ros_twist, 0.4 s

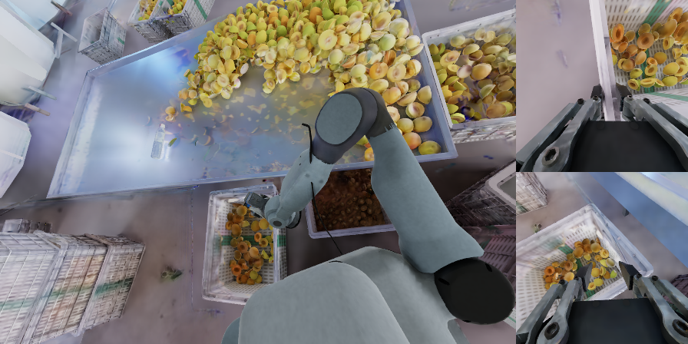R 389 205 376, 42 47 -78, 66 -75 -10, 51. L 14 380 239, 31 33 -89, 88 -46 13, 20. Camera 129 -65 1234, 41 21 -89, -34 -87 -36

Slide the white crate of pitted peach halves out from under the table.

right_twist: {linear: {x: -0.007, y: 0.003, z: -0.030}, angular: {x: 0.00, y: 0.00, z: 0.05}}
right_gripper: {position: 0.050}
left_twist: {linear: {x: -0.031, y: 0.028, z: -0.002}, angular: {x: 0.00, y: 0.02, z: -0.07}}
left_gripper: {position: 0.000}
